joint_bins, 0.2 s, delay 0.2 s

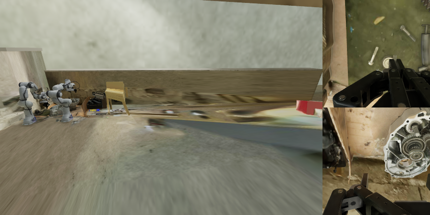R joints -3 -63 -8 -160 -4 127 -8, 352 -363 418, 51 -1 -86, 1 100 -1, 88. L joints -22 10 15 -140 -1 150 -10, 481 253 89, 0 3 -100, -5 100 3, 5. Camera -2819 -1555 1229, 92 -17 -36, -19 -98 0

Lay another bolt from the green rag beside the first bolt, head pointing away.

128 128 128 128 128 128 128 255 122 110 113 120 127 118 107 0
